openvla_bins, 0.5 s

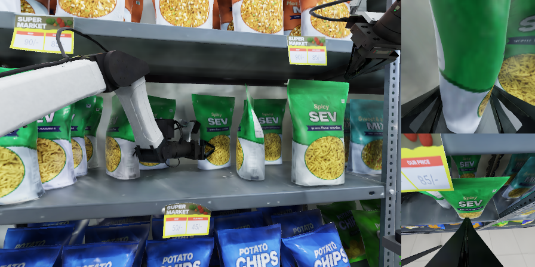R 327 -132 406, -9 52 85, 99 -1 12, 0. L 21 53 699, 79 0 61, 61 2 -79, 74. Camera 156, 0 -100 -3

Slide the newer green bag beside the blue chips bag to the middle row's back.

128 128 128 128 128 128 0 128 129 129 128 132 127 178
